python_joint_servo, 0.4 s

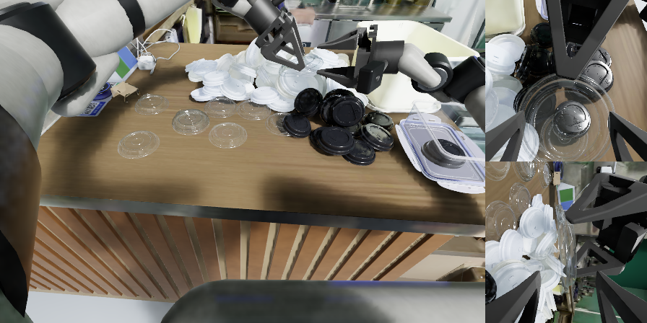R joints -23 48 -5 -107 -14 -49 -38, 557 -100 169, 38 91 -19, 8 17 98, 48. L joints -73 23 -45 -74 32 27 -80, 566 -53 167, -18 -73 -66, -98 18 7, 73. Torso joints 697. Base. Camera 64 62 373, 70 0 -72, 1 -100 1
right.servo_j([-0.402, 0.830, -0.082, -1.869, -0.251, -0.862, -0.655])
right.gripper.move(0.048)
left.servo_j([-1.275, 0.406, -0.794, -1.287, 0.554, 0.469, -1.393])
left.gripper.move(0.073)
torso.move(0.697)
base.move(0.000, 0.000, 0.000)

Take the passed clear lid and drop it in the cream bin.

right.servo_j([-0.410, 0.785, -0.105, -1.873, -0.294, -0.839, -0.655])
left.servo_j([-1.275, 0.394, -0.791, -1.277, 0.550, 0.469, -1.397])
left.gripper.move(0.071)
